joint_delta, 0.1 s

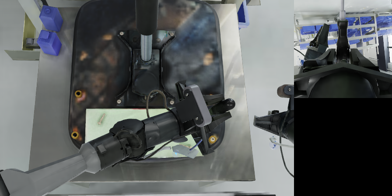R joints -6 55 -42 1 54 -1, 225 -321 127, 48 -6 -87, 12 99 0, 23. L joints -60 95 -66 48 -10 -36, 228 -162 202, 36 -88 -30, 93 33 14, 25. Camera 27 3 919, 30 0 -95, -2 -100 0

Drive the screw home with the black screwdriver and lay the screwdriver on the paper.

R500500500500500500501 L465493481494642540475
